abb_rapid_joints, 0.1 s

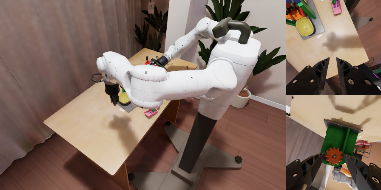R joints -5 -47 -52 -64 -97 52 -42, 475 -126 131, 21 94 -28, -96 15 -23, 53. L joints -33 -31 45 -95 -12 -2 -70, 435 329 204, 6 3 -100, -87 49 -4, 22. Camera -54 745 856, 41 -59 -69, -82 -57 0
T_ROB_R: MoveAbsJ [-5.3,-46.9,-51.5,-63.7,-96.6,52.1,-42.3], vmax, fine, tool0;
T_ROB_R: g_MoveTo 53.1;
T_ROB_L: MoveAbsJ [-32.6,-31.5,45.4,-94.6,-11.6,-2.4,-70.0], vmax, fine, tool0;
T_ROB_L: g_MoveTo 21.9;

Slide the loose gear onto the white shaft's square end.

T_ROB_R: MoveAbsJ [-7.5,-46.5,-47.5,-63.3,-98.5,51.0,-42.5], vmax, fine, tool0;
T_ROB_R: g_MoveTo 12.7;
T_ROB_L: g_MoveTo 21.5;
